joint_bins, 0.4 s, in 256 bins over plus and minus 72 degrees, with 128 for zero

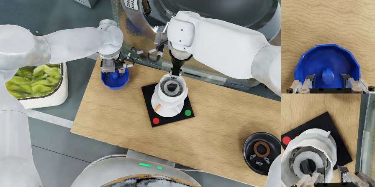R joints 45 89 -107 71 66 -39 -44, 515 8 320, 0 -1 -100, 100 7 0, 22. L joints -20 -57 95 -66 22 -30 41, 517 244 165, -1 0 -100, -24 97 0, 42. Camera 105 22 1264, 31 8 -95, 26 -97 0

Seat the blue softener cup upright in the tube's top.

128 128 127 128 129 128 128 58 128 128 128 128 129 128 128 63
